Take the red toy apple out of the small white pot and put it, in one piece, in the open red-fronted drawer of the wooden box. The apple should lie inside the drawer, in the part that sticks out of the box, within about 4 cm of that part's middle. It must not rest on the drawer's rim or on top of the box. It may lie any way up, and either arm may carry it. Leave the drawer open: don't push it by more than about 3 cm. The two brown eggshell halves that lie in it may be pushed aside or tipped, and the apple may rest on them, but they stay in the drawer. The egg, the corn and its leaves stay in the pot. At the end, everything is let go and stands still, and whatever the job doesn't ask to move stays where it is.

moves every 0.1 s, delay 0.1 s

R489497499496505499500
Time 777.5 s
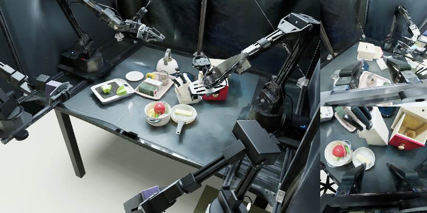C539 R541672478480584551593500537060 L506642554596519477483472406059

R478494498492511499500
R465488498491513500500
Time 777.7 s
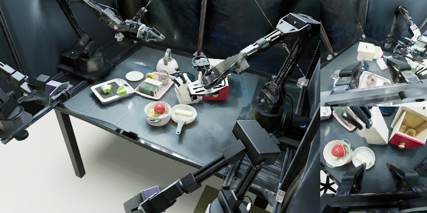C539 R539672477485586548595499532060 L506642554596519477483472406059

R459486498492512500500
R462487497493509500500
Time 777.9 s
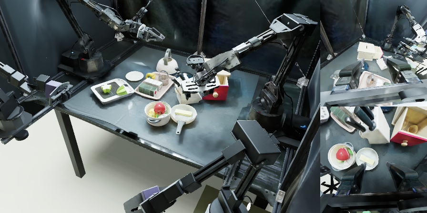C539 R533671477489589545597500524060 L506642554596519477483472406059

R461487497493510501500
R458487497492510501500
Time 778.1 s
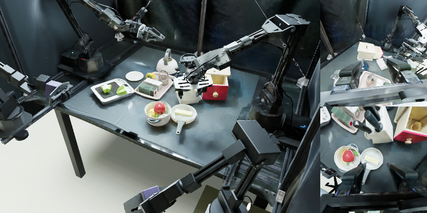C539 R529670477492590543598500519060 L506642554596519477483472406059

R461487497493509501500
R461488498493510501500
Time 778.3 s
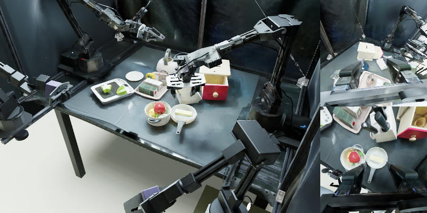C539 R522669476495592539599500513060 L506642554596519477483472406059

R458489497492510501500
R461489498493509502500
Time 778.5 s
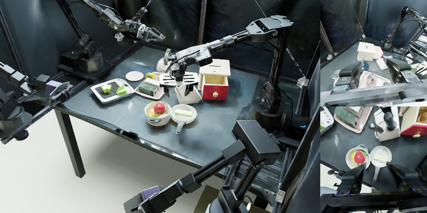C539 R514668475499594534600499505060 L506642554596519477483472406059

R463493499493509502500
R466496498493509502500
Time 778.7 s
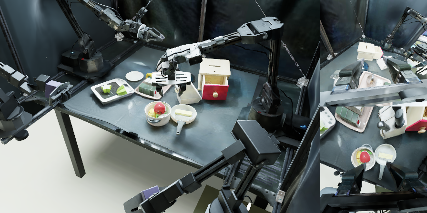C539 R510668475501595532600498501060 L506642554596519477483472406059

R470496499494508502500
R475495499495506502500
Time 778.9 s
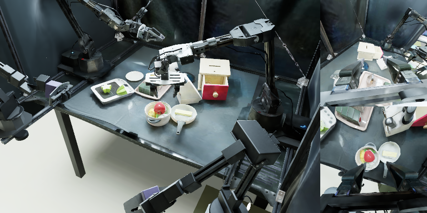C539 R504670475504596527600497495060 L506642554596519477483472406059

R483497499497504503500
R489499500499502503500
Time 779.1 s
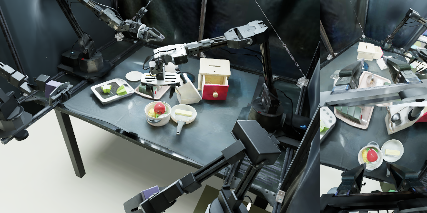C539 R502671475506597525600496492060 L506642554596519477483472406059

R492501500500501503500
R493499500500500504500
